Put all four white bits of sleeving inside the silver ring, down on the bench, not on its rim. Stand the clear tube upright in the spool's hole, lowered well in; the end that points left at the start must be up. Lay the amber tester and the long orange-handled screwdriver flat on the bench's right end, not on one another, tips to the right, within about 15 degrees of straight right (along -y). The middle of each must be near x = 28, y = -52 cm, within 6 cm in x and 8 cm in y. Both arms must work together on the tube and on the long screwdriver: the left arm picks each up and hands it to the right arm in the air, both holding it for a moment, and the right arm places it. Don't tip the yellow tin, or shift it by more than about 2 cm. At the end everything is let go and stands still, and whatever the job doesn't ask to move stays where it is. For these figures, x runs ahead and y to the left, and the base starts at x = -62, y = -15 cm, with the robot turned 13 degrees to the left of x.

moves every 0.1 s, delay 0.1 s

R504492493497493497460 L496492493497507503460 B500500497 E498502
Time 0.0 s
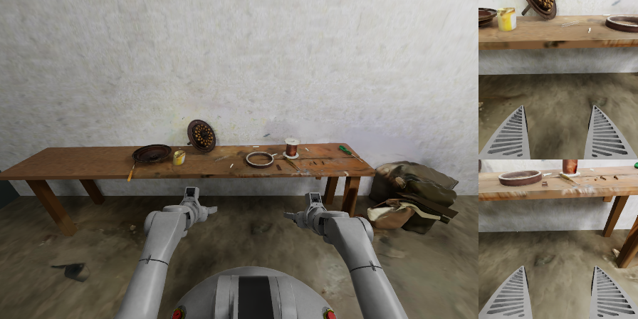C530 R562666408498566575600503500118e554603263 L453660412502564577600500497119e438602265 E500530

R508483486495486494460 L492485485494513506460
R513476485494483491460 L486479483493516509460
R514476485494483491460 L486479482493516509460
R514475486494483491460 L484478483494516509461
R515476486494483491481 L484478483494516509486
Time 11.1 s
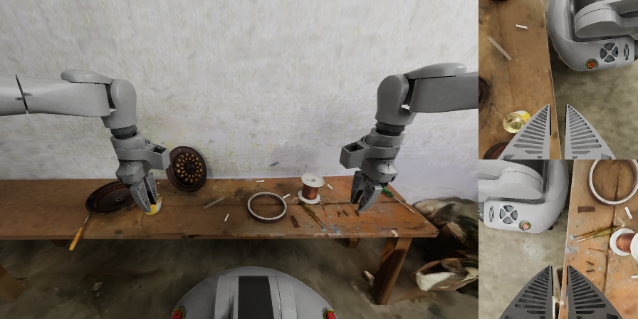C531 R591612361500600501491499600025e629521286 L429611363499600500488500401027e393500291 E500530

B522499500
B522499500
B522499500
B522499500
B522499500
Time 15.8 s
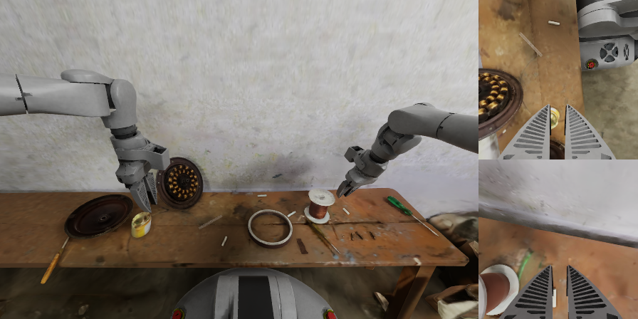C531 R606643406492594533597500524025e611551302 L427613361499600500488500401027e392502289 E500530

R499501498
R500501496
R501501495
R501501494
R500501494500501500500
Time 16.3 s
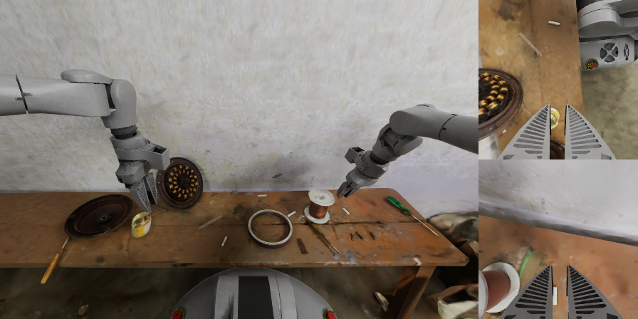C531 R605644405492594533597500524025e613551301 L427613361499600500488500401027e392502289 E500530

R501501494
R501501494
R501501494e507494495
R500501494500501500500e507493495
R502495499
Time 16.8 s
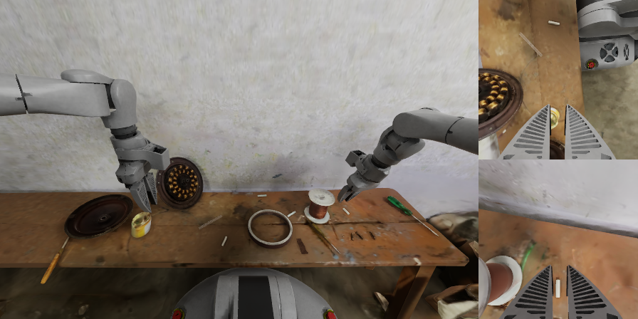C531 R605645401492594532597501523025e615551298 L427613361499600500488500401027e392502289 E500530

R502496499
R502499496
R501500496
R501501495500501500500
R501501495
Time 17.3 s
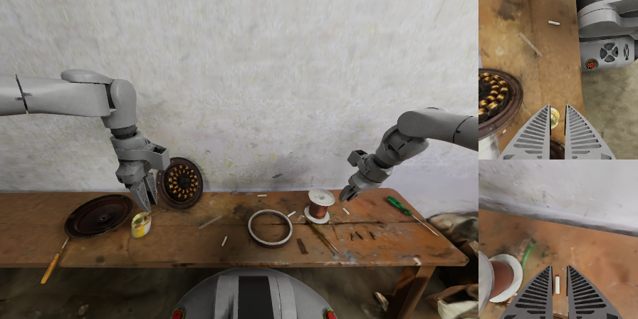C531 R606644400492594533597500522025e617549296 L427613361499600500488500401027e392502289 E500530

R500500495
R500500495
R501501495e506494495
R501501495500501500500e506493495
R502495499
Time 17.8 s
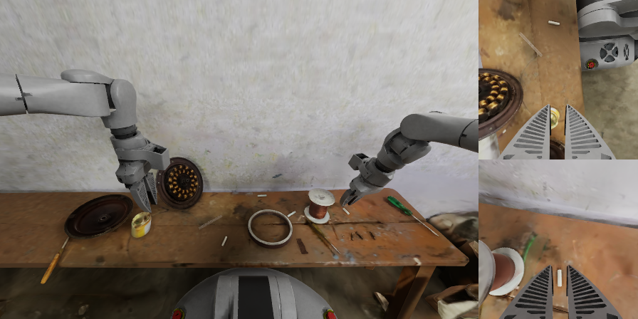C531 R605646396492594532598501522025e619549294 L427613361499600500488500401027e392502289 E500530

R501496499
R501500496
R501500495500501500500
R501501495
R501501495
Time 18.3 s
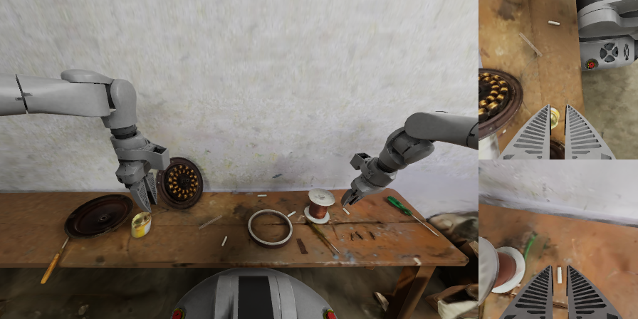C531 R606644395493594533598500520025e621548292 L427613361499600500488500401027e392502289 E500530

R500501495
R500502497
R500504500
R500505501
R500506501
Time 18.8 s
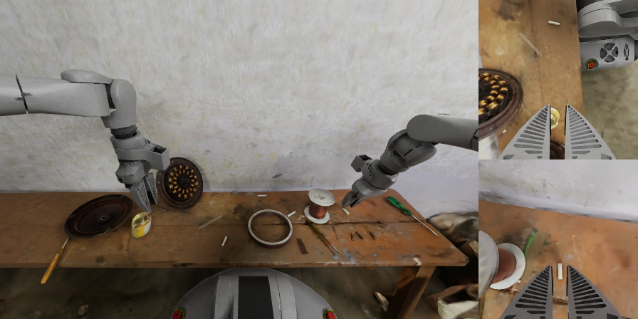C531 R606645393493594533598500520025e622548290 L427613361499600500488500401027e392502289 E500530

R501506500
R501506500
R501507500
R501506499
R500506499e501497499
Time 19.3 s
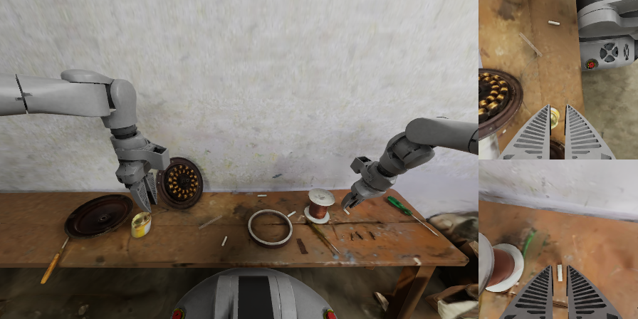C531 R606647394493594534598501520025e622549290 L427613361499600500488500401027e392502289 E500530

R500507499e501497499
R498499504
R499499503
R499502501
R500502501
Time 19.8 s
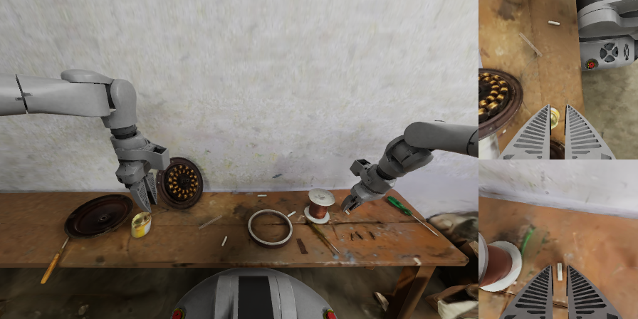C531 R606650393493594533598500520025e622549290 L427613361499600500488500401027e392502289 E500530

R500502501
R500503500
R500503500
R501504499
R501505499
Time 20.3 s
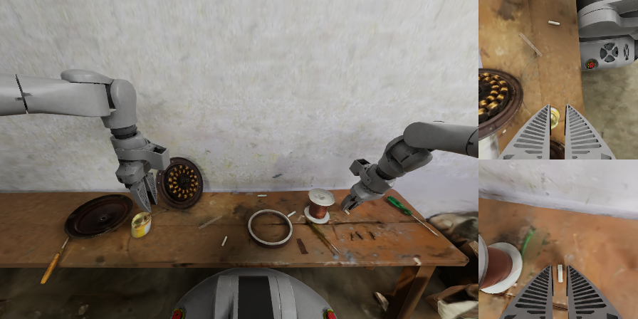C531 R605650393492594534598501520025e622549291 L427613361499600500488500401027e392502289 E500530

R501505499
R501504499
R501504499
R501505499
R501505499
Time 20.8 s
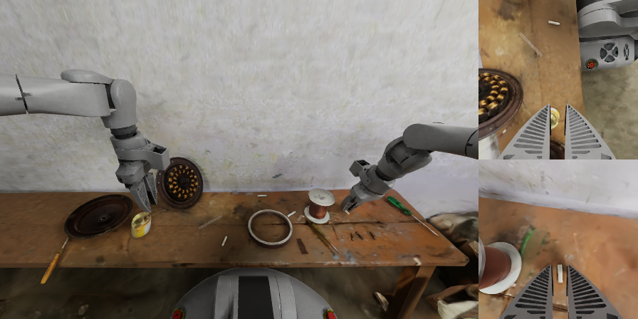C531 R606651393493594534598501520025e621549291 L427613361499600500488500401027e392502289 E500530

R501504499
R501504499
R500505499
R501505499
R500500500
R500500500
